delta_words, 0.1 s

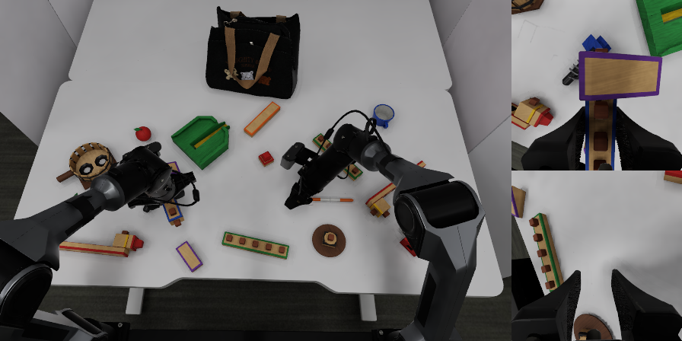R 93 797 320, -49 84 -24, 45 47 76, 37. L -199 744 304, -8 98 17, 91 0 42, 31. Camera 848, 0 90 45, 100 0 0

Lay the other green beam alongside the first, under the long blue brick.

R right 28 up 15 away 33 tipaway 5 cw 4 tipright 5 open 7 L right 0 tipaway 0 close 31
